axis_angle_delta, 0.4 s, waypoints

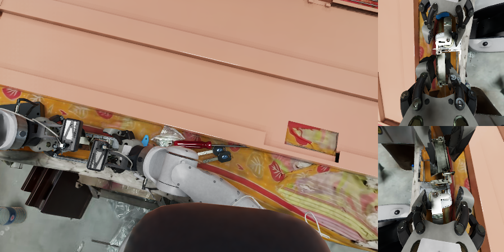R 313 266 48, 21 85 -48, 97 -13 19, 73. L 312 324 98, 15 -55 -82, -98 3 -20, 22. Camera 190 25 903, 23 3 -97, 13 -99 0

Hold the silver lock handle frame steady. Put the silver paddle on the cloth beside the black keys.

right position: -0.2 -3.1 3.9; rotation: 0.78 -0.06 -0.62 1.3; gripper: 7.5
left position: 0.4 -0.7 1.9; rotation: -0.09 -0.83 0.56 2.5; gripper: 0.0
